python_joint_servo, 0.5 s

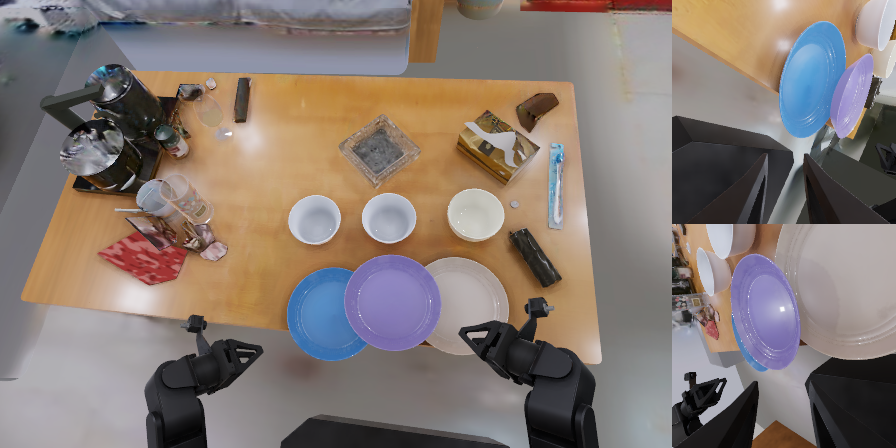R joints -8 7 11 -111 -51 -47 81, 493 -91 143, 31 67 -68, -30 -61 -74, 38. L joints -8 -20 21 108 65 27 -86, 424 311 112, 40 -58 -71, 41 -58 70, 27. Torso joints 194. Base. Camera 385 51 932, 36 15 -92, 12 -99 -11
right.servo_j([-0.144, 0.129, 0.197, -1.943, -0.894, -0.824, 1.413])
right.gripper.move(0.038)
left.servo_j([-0.143, -0.350, 0.365, 1.893, 1.131, 0.475, -1.508])
left.gripper.move(0.027)
torso.move(0.194)
base.move(0.000, 0.000, 0.000)

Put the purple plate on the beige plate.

right.servo_j([-0.144, 0.090, 0.230, -1.717, -0.964, -0.669, 1.220])
